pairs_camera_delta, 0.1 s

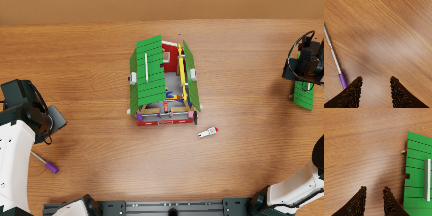R 451 -135 768, 8 -22 97, 99 15 -5, 21. L -343 56 684, -20 13 97, 77 -59 24, 37. Camera 789, 0 -35 -94

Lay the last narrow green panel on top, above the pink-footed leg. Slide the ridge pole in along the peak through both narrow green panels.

R: position x=+45 y=+10 z=+8 rotation rx=-1.3 ry=+3.6 rz=+1.3 grip=-1 | L: position x=-14 y=+36 z=+4 rotation rx=-0.2 ry=-0.6 rz=-3.4 grip=+1
